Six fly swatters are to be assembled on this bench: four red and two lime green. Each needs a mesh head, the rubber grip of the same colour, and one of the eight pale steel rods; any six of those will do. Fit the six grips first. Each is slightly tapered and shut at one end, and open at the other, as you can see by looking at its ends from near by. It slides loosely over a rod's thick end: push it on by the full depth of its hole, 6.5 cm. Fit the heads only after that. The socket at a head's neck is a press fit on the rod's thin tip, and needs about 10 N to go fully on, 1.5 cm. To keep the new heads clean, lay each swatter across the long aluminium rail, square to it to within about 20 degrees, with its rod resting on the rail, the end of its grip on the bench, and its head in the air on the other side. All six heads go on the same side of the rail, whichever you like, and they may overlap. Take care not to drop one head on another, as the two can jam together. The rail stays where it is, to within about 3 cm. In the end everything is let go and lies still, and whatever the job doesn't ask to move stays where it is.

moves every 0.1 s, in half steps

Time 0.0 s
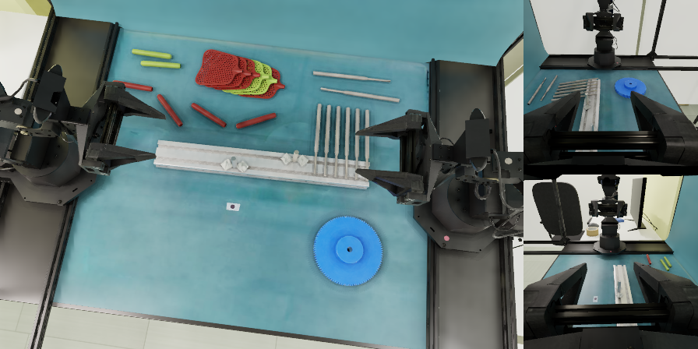C573 R544650306401495511512497599061 L461652314599502485485499401062

R491528507498502484460 L512518517501494512460
R482558516497506470460 L526538531502486522460
R480574522493508460470 L532544547503482528472
R482572522493508458490 L532538551501480526491
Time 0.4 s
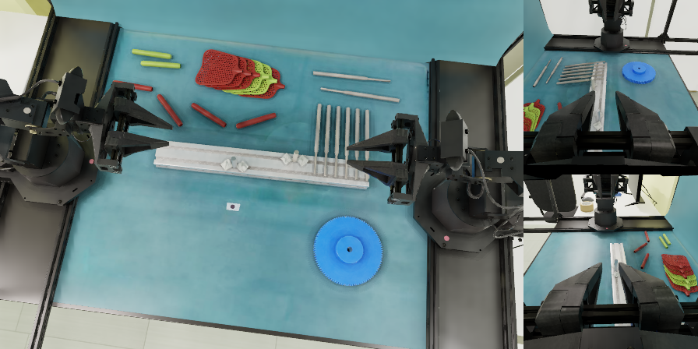C573 R542662309402515514514497599020 L464661319598517491491499400021

R486566522493508460500 L528534555501480526500
R490566521493508460500 L526534555501480526500
R494564521491508461500 L522534556501480524500
R498562520491508461500 L520534556499480524500
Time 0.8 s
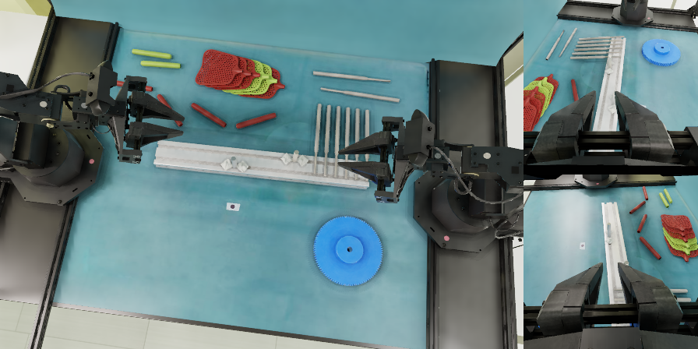C573 R541676312411541518518498598019 L467670327594535502503499400020

R504562520493508460500 L517534556499480524500
R508560519494508462500 L515534557499482524500
R510550517484514470500 L509536557499482524500
R510540515479520476500 L507536558497480525500
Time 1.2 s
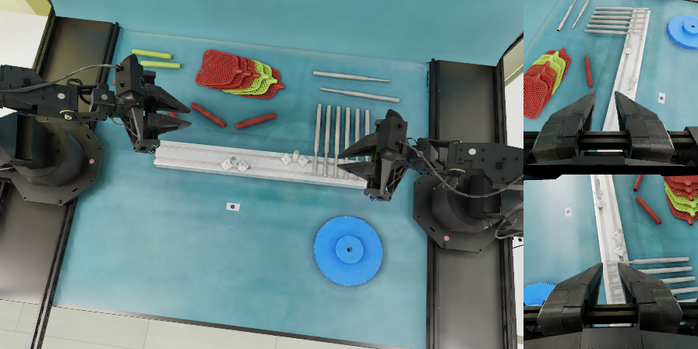C573 R544689315424563519525501597019 L468680336585552511513499401020

R508528515476526483500 L503534558497482525500
R508522517474528487500 L501532558499482524500
R508518519477528491500 L498530551505492526500
R508516519477530491500 L497526545513502525500
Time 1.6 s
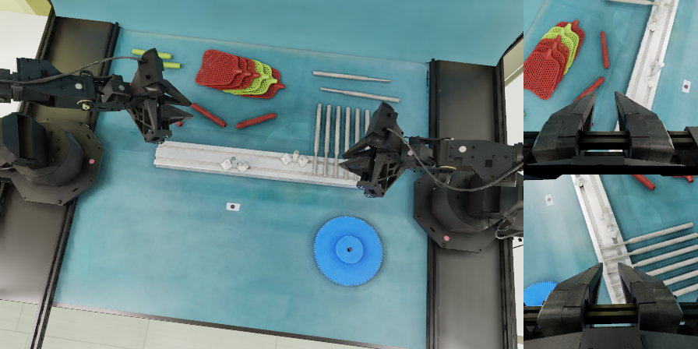C573 R547696318435573521542512590019 L467689344573567517519504402020

R510516519479534490500 L496526539513508523500
R510516521481534490500 L498524536510510521500
R512514521483534492500 L498524532508512521500
R513514523485534492500 L497524530506514521500
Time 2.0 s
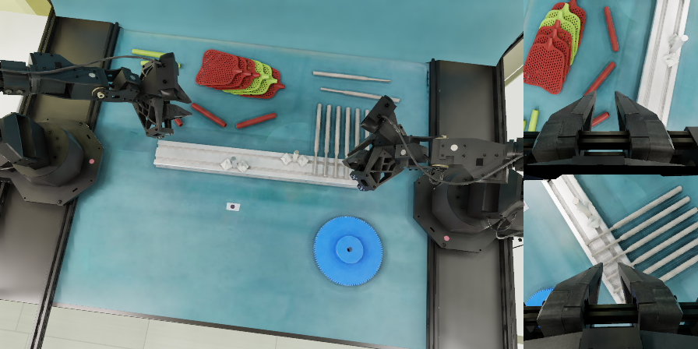C573 R551701321446581524563519575019 L465697349562577515507513401020

R515512524487536491500 L497522528504516520500
R515512526487538491500 L497522527502518518500
R517510526489538493500 L497522525500520516500
R515508526491538493500 L499520522498522514500
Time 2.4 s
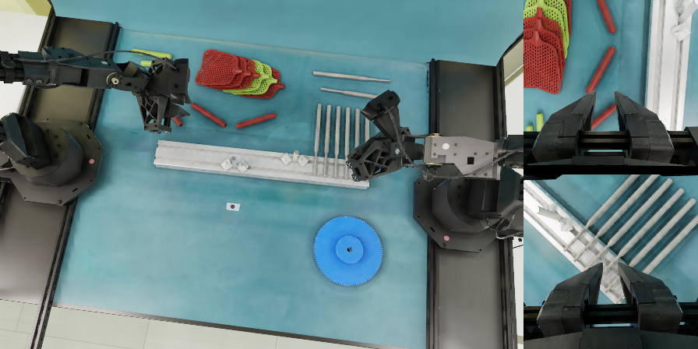C573 R555705324459587528581521556019 L463703352552585507490515402020

R515506528493538495500 L502516520497524510500
R517506528493540495500 L504516520495524507500
R520506530495542494500 L508512517494526503500
R518504530498540496500 L508510517494526499500
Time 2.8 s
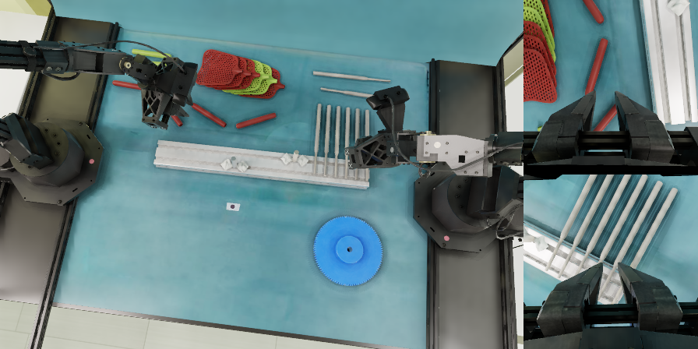C573 R560708329471590533593519531019 L463709354546588495470511405020

R518502530500540496500 L512506517493526495500
R520500532502540496500 L514504519491526491500
R511496523502524498500 L512496515493514493500
R506494521504522500500 L512492517495512491500
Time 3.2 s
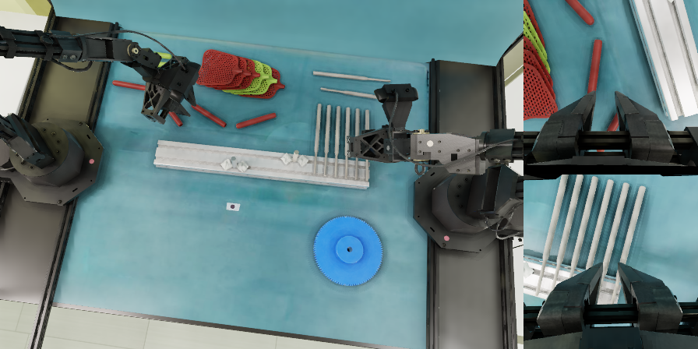C573 R564710333482591537598516511019 L464712355546587484455507411020

R506494521504524502500 L516490514496514486500
R508494521504524500500 L514490517496514486500
R504492516504514502500 L512488515497506490500
R502490514504514502500 L512486515499506490500
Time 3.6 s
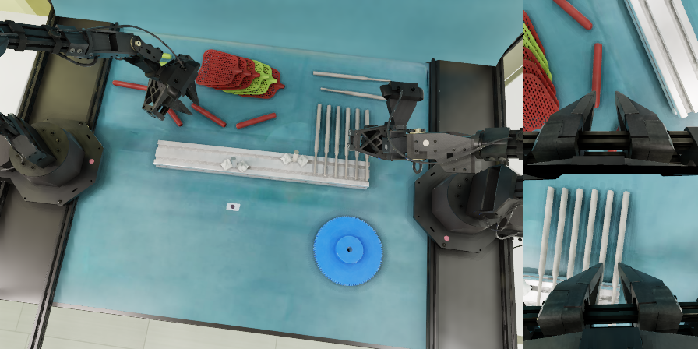C573 R566711335487591540599515498019 L465713356548585478448508415020

R504490516504516502500 L514486517501508488500
R506492517506518501500 L514486517500508486500
R506492519506518501500 L514486519498508486500
R504492516504514502500 L512484517498506486500
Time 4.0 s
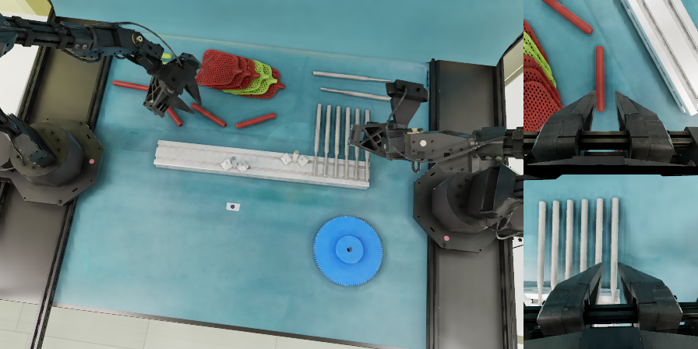C573 R568711337492590542598515488019 L466714358551582474442510419020

R499490512504508502500 L510484513499502490500
R497490508 L507482511499498494500
R495490507 L507482507
R494490505 L507482507501498494500
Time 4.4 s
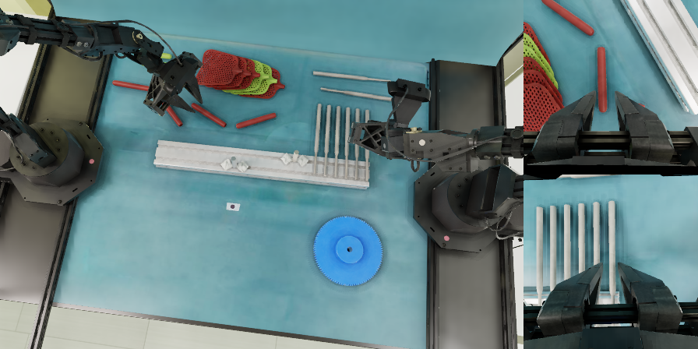C573 R568711337493590543598514485019 L466714358552581473442511419020

R494490505 L507484507
R494490503 L505484507
R496492502 L505486506
R498496500 L502490504
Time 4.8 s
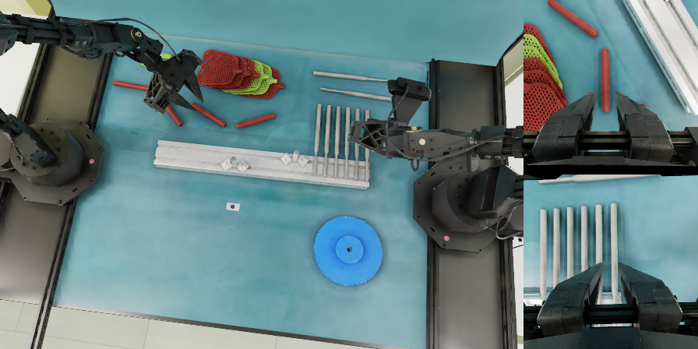C573 R568710338493589544598515485019 L467712359554580474443512419020

R498498500 L502494502
hold
hold
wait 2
R502508498497498494500 L502516502497498506500
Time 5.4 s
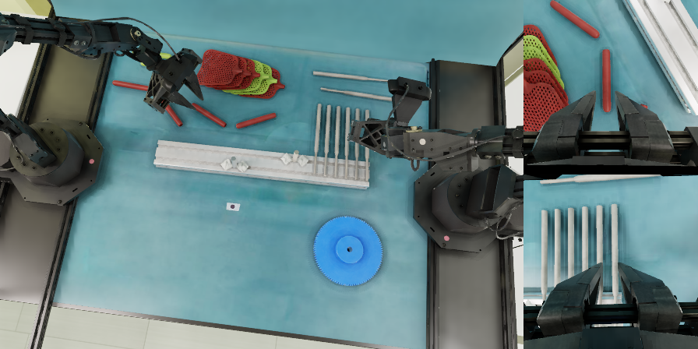C573 R567710338493589544598515485019 L467712359554580474443512419020

R502516498495498489500 L504530504491498511500
R504522496494496485500 L504540504489498513500
R504522496494496485500 L504540500489500513500
R502518496494498487500 L504534498491500511500
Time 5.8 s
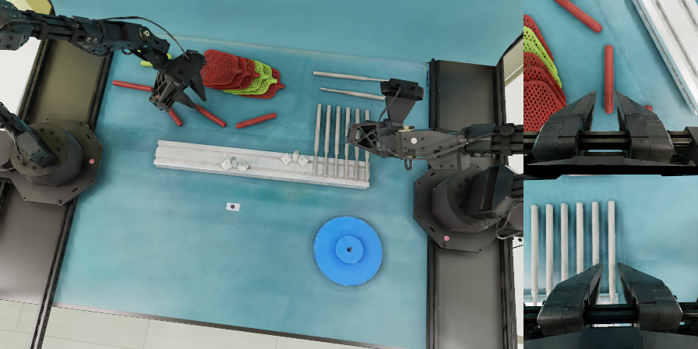C573 R568713338499591542599508486019 L468716361550582471444505417020

R502518498495498489500 L501530494493502509500
R502518498497498490500 L499526494493502507500
R502518498497500492500 L499522492495502507500
R502518498497500492500 L499522492494502505500
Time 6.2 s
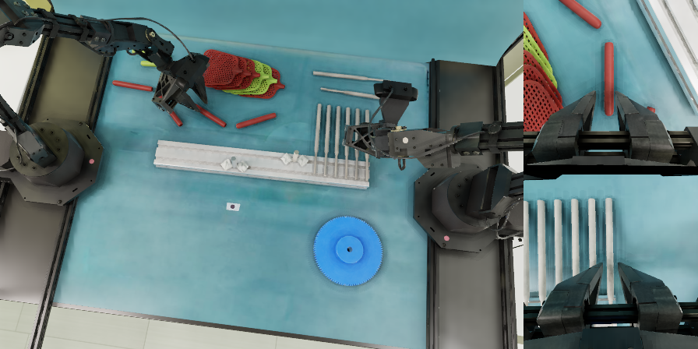C573 R568715338503592540599502487019 L469719361548582469444502417020

R502520498497500492500 L499524492494502505500
R500518498497500492500 L497524492495500507500
R500512498 L499516492496500504500
R500506498 L499510492
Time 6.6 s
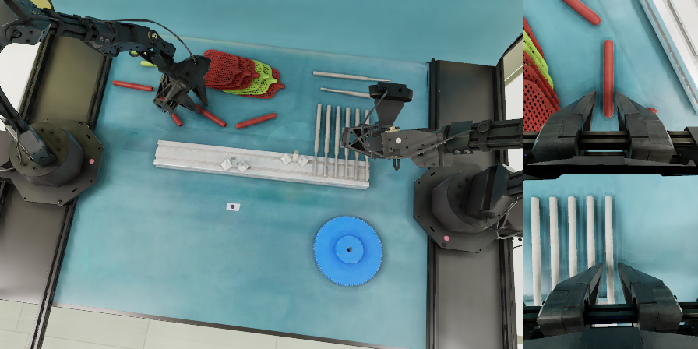C573 R568717338506592539599499487019 L468721361547582468444500417020

R502502496 L499510494
R502502496 L499508494
L499508494
R502502498 L499506494
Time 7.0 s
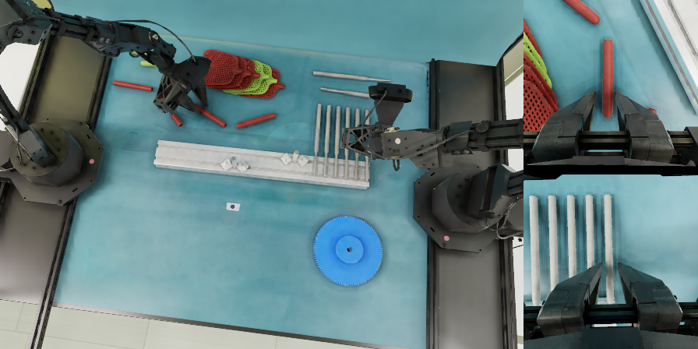C573 R568718337507592539599498487019 L468722360546583467444499417020

L497504494
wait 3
L500504498
L500506498
L500506498
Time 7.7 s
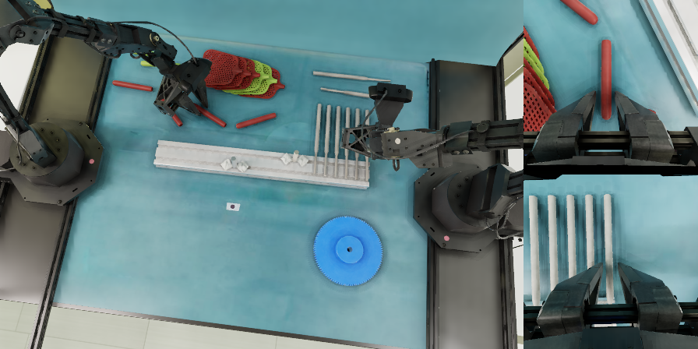C573 R568718337507592539599498487019 L468723360546583467444498417020

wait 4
L498502498
R500502500
R500504500
R500504500
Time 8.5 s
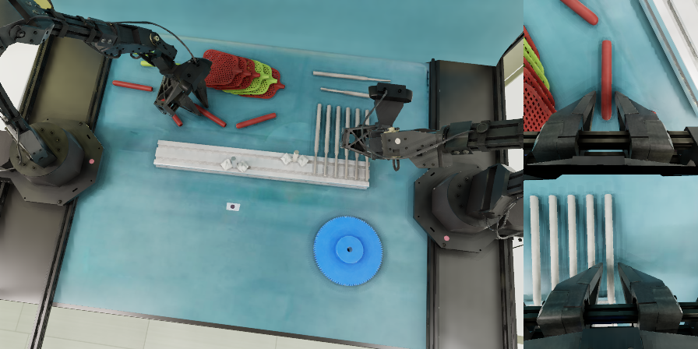C573 R568718337506592539599499487019 L469723360546582467444498417020

R502504500
R502504500500500498481 L498502498500502500480
R502502500500500500481 L498502500500502500480
R502502500500500500493 L498502498498500502489
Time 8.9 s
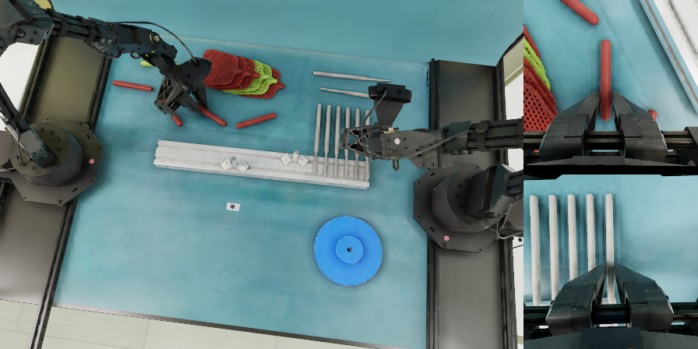C573 R568718337506592539599499487008 L469723360546582467443499418012

R504502500500500500493 L498502498498500502489
R504502500500500498493 L498502498498500502489
R504458500500498498493 L498466498
R504414500500494498493 L498430498
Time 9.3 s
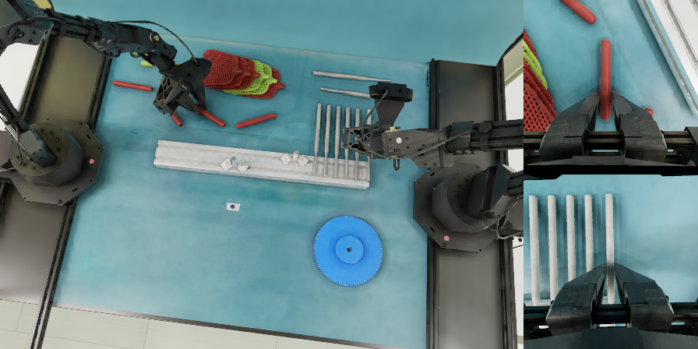C573 R569714337508592538599497488008 L468721359544583466444496417012

R493396495502480502493 L502398502502492498490
R485402490504468504493 L506386503504482496490
R471416475506458503493 L509386489506476495490
R462426466506456503493 L511390475506474495490
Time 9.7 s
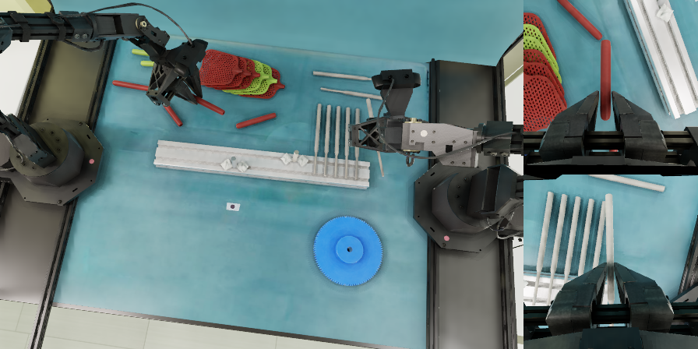C573 R566699335500591541600497508008 L468704358548583472454496411012

R455442457507456505493 L511414452504476496490
R450454453507460505493 L507436439504478496490
R459468462504470504493 L506460447504484498490
R457474463504468504493 L508472443502482498490
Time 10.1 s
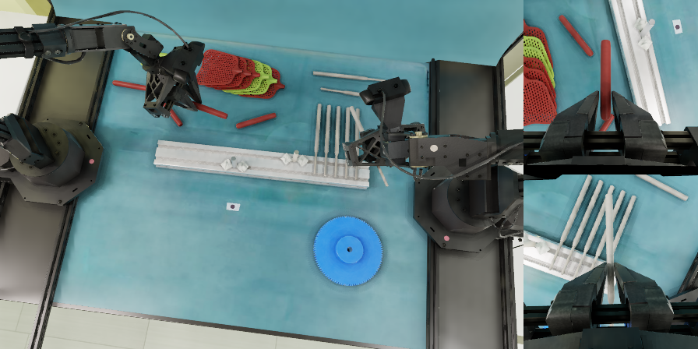C573 R560693327490590542595497530008 L470694348551583479466497406012

R455478459505466506493 L507478437502478498490
R457480461505470506493 L505482441504482496490
R455480457505468506493 L507482437504484496490
R451478455505464506493 L507482437504478498490
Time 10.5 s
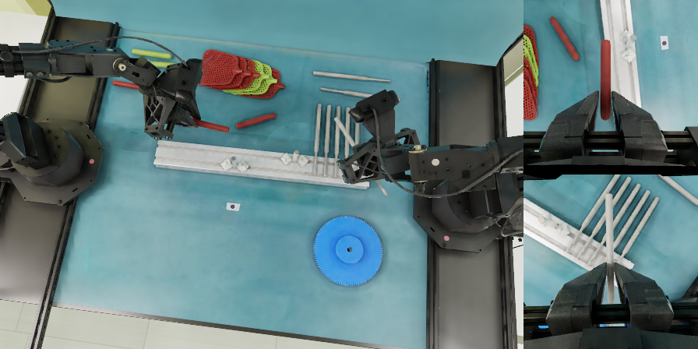C573 R554691320481589542588497547008 L470692336553584486479497402012

R455482461505468506493 L508484443504484498490
R455482459505468506493 L509484439504486496490
R453480455505466506493 L509482439504480496490
R455482459505468506493 L510482443506484495490
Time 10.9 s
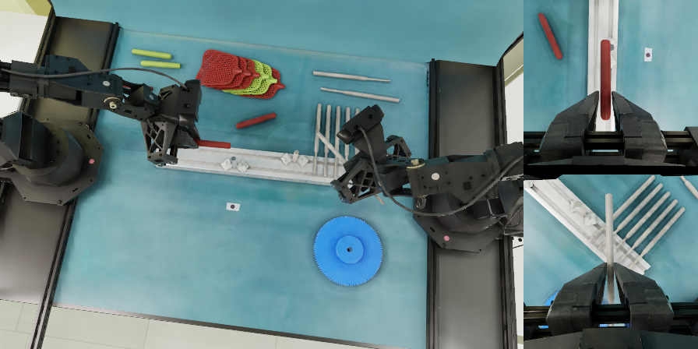C573 R547689313471588539578497563008 L471691324553584492492496400012

R453482455503468506493 L511480438507486495490
R450480453503466506493 L513478438506482495490
R457480459503470506493 L516474442505488493490
R455482457503468508493 L521474441505488493490
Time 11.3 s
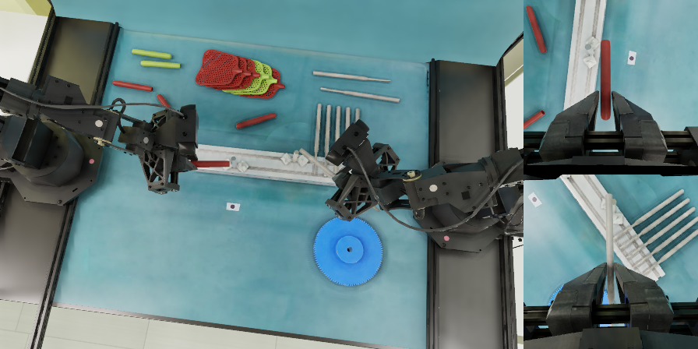C573 R540688306463586534565497576008 L471689313553585500504498400012

R455480455501468508493 L524476445505484493490
R455482457501470508493 L524476443505486493490
R469484471501480506493 L520478463506494495490
R469484477501484506493 L530480478504494496490
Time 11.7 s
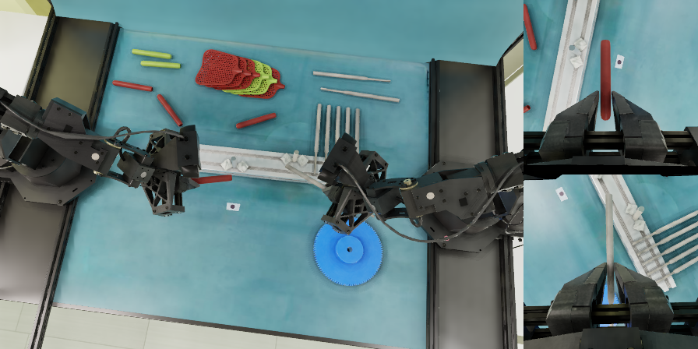C573 R535687300457585529553498585008 L472688305553585506511500401012

R465484480501486506493 L539482488502492496490
R463484480501486506493 L541484489499492494490
R468484482498486504493 L537482488501494494490
R472484483498488504493 L531482490501496494490
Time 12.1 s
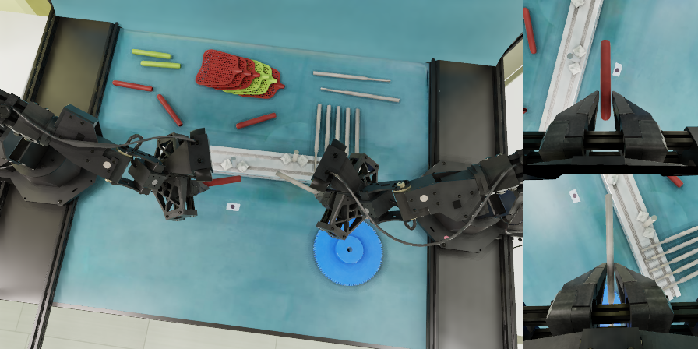C573 R531686297454585526546498589008 L477688303553585509516501401012

R474486487498490504493 L529482491501496494490
R475486489499492506493 L527484491499496494490
R479488492498494504493 L522484496
R483488496 L518484496
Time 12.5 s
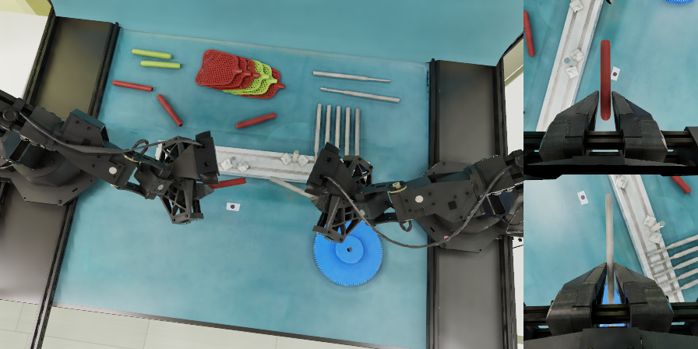C573 R529686296453585524542498591008 L479687302553584510518501402012

R485486496 L518484498
R488488497 L516484498
R488488497 L516484498
R490488497 L516484498
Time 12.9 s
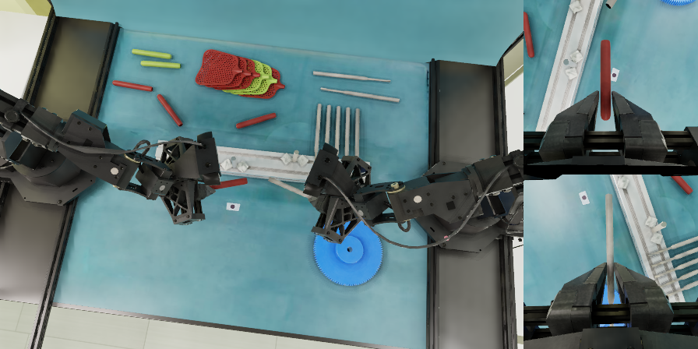C573 R528686295453585524542498591008 L480687302553584510518501402012

R488488497 L514486498
R490492499 L514486498
R492494499 L514486498
R494496501 L516484498
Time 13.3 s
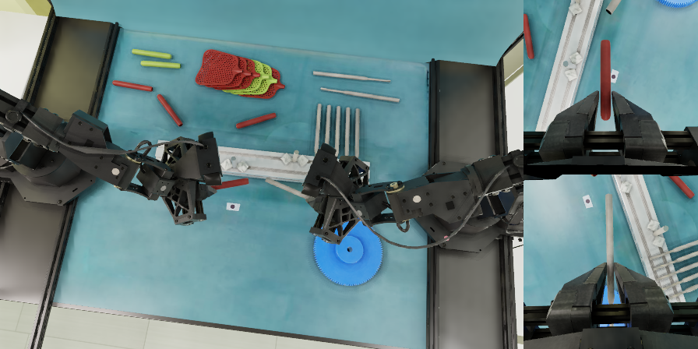C573 R527684295451584523541499591008 L481687302553584510518501402012

R496498500 L512488499
R496498500 L508494499
L508496501
L506494499
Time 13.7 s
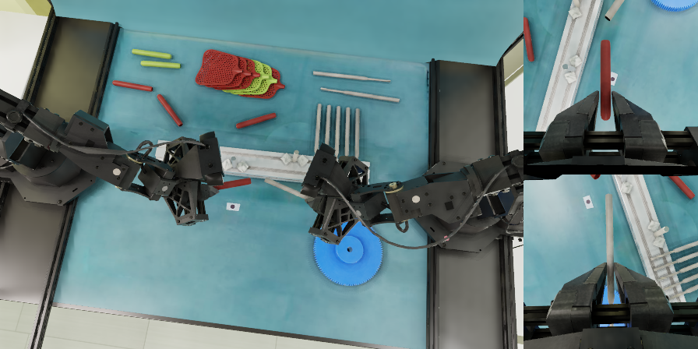C573 R526684295451584523541499591008 L482686301554584510518501402012

L504494500
L504498500
hold
hold
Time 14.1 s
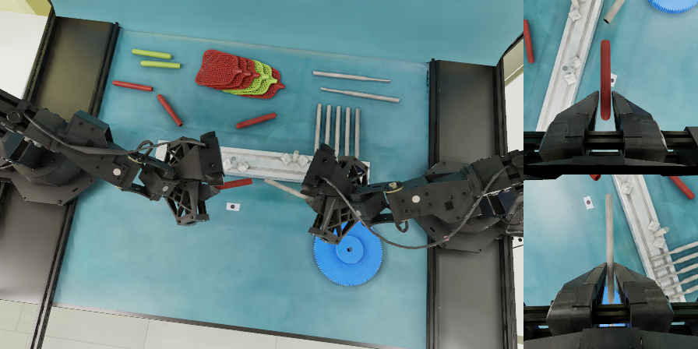C573 R526684295451584523541499591008 L482686301555583510518501402012

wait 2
L506500501
R500500502 L512500503
L513500505
R500500502502498502493 L515502508
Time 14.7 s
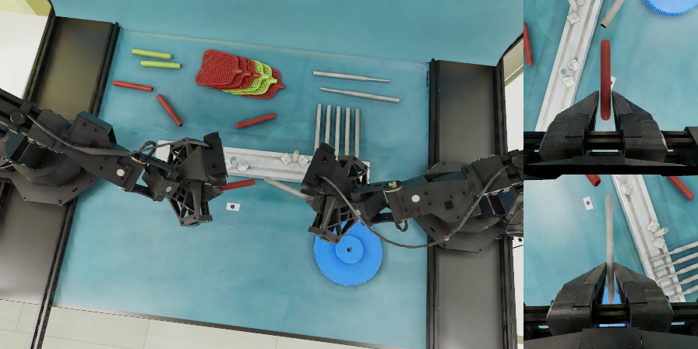C573 R526684295451584523542499591008 L484686301555583510517500402012

L515502508
R502502500 L515502508500502502490
L509502507
L505500507
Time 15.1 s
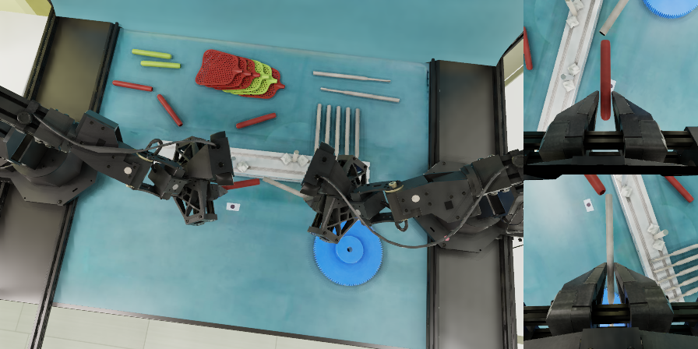C573 R526684295450584523541499591008 L486686301554583509516500401012

L503502506
R504502502 L501502506
L501500506
L501500506
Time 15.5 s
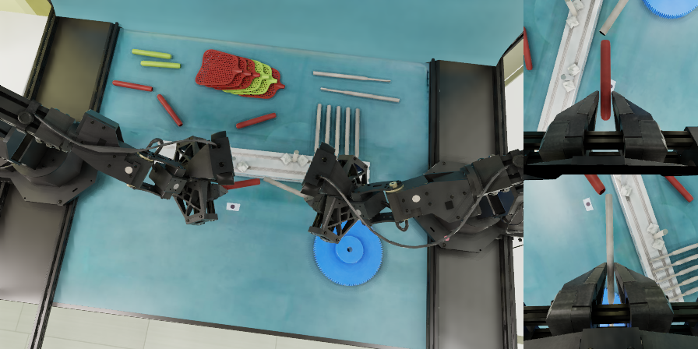C573 R526684295450584523541499591008 L486686301554583509516500401012

L501500506
hold
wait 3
R492502497496504500493
R485504496494510503493
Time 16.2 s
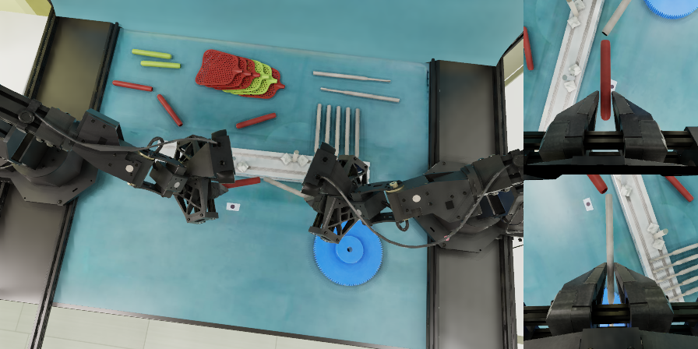C573 R526684295450584523542500591008 L486686302554583509517500401012

R485504496494508503493
R487498495
R490494497
R492496497
R492496497
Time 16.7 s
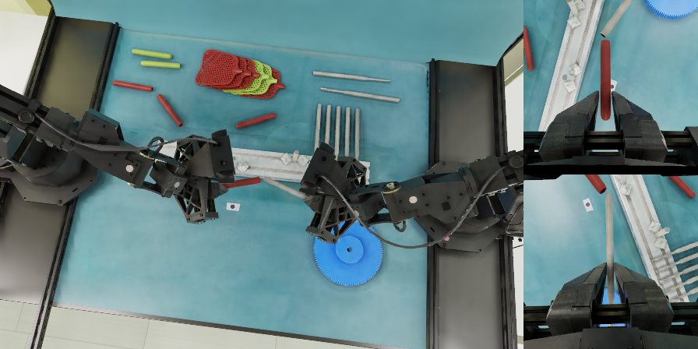C573 R525685295451584523544501590008 L486686302554584509517500401012

R492496497
R494498497504492498493
R496498498509484495493
R498498498511482495493
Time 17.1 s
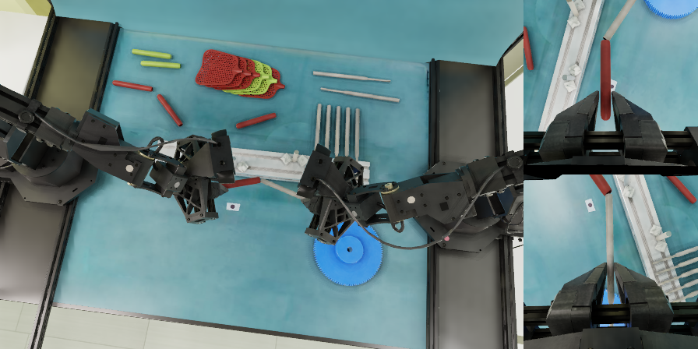C573 R525685295451584523539498592008 L486686302554584509517500401012

R498500500509484495493
R496500498506490497493
R496498498504494500493
R496498500502492500493 L500500502500504500490
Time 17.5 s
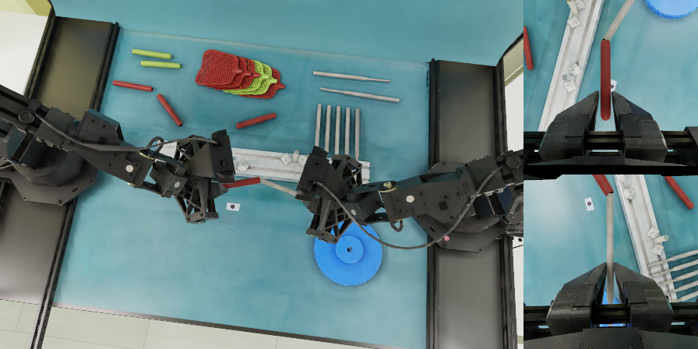C573 R524685295451584523535494594008 L486686302554584509516500401012

R498498502502488500493 L500500504500508500490
R501498508500484500493 L499500510500512498490
R502498514498480500493 L498500516500516498490
R504496516498480502493 L500496520498518498490
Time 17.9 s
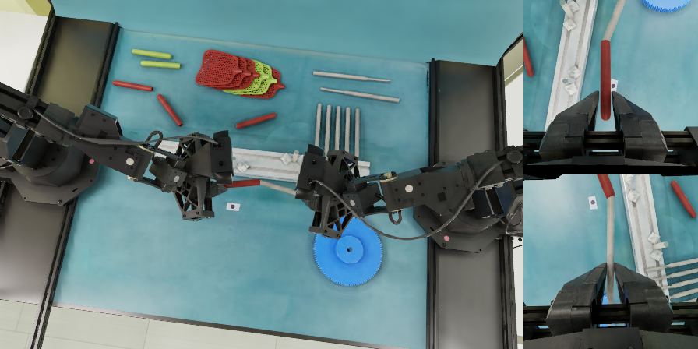C573 R524685297450585518525494597008 L486687303555584505506501400012

R504496516496482504493 L500496518498518498490
R504498514496484504493 L500496516498518498490
R504498514496484502493 L500496514496518498490
R505500507496490502493 L499498510496510498490
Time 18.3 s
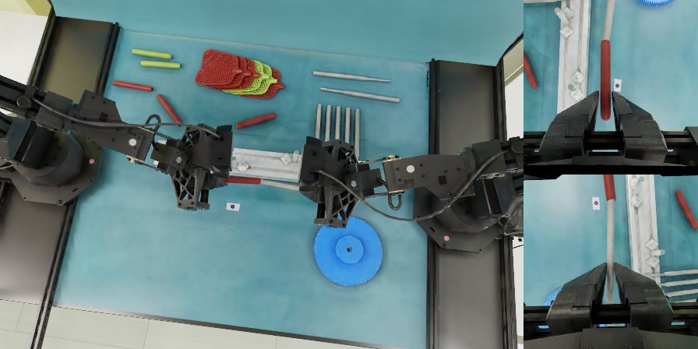C573 R524685300447584512515496599008 L486686306555583497494501400012

R505500507496492500493 L499500510496508498490
R505500507496490500493 L499498506498512500490
R501502508494494501493 L497498506498510500490
R499502506492500501493 L497498506
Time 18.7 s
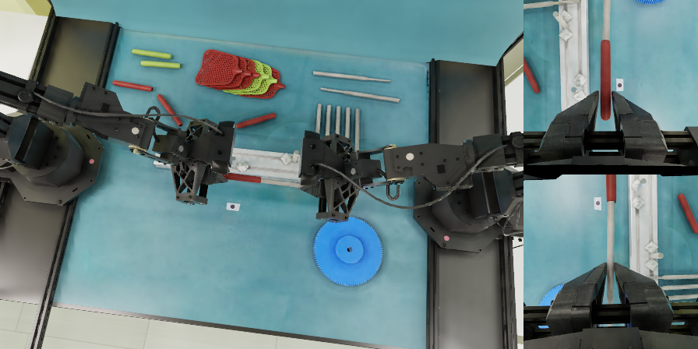C573 R524685301447584507511498599008 L487686307555583494487501401012

hold
hold
hold
hold
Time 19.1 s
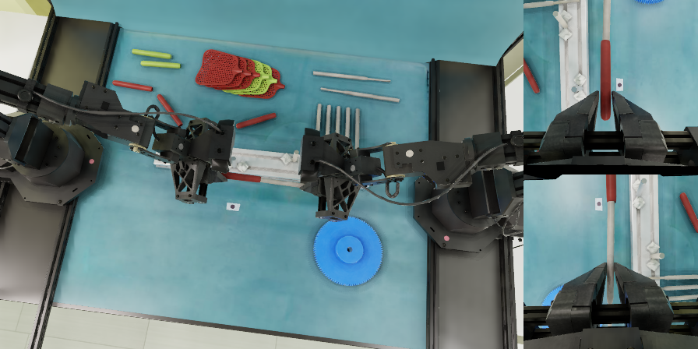C573 R524684301447584506511500599008 L486686307555583493487500401012

hold
hold
hold
hold
R488502501 L514500498
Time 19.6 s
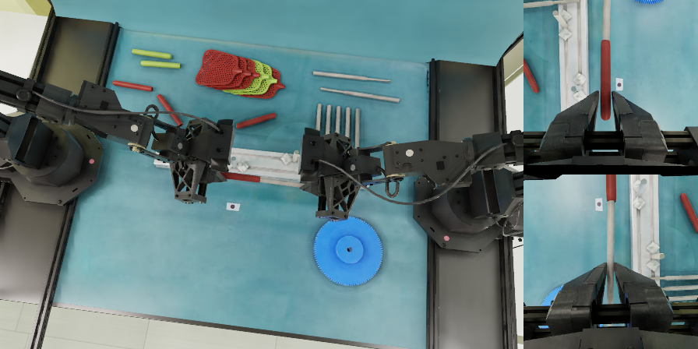C573 R524685301447584506511500599008 L486686307555583493487500401012

R478502502 L524500497
R476500505 L526498497
R476494503 L528496497
R476494503 L528496497
